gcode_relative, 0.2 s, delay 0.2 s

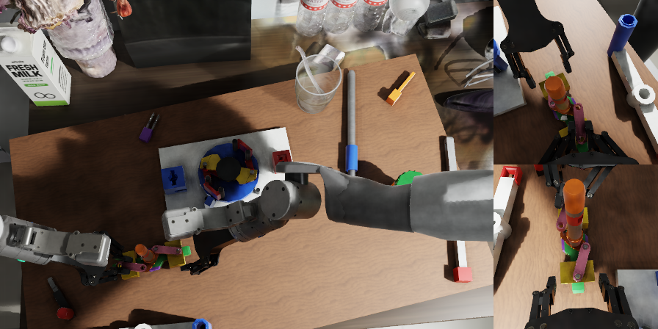R 348 90 102, 0 71 -70, 100 0 0, 56. L 340 192 124, -26 -65 -71, -93 36 1, 13. Camera 169 19 1042, 31 -7 -95, -23 -97 0

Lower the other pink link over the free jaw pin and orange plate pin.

T1 G91 G1 X0.5 Y5.9 Z-5.6 A0.1 B0.4 C0.5 S56.8
T2 G91 G1 X0.0 Y0.1 Z-0.5 A0.0 B0.0 C0.0 S0.0
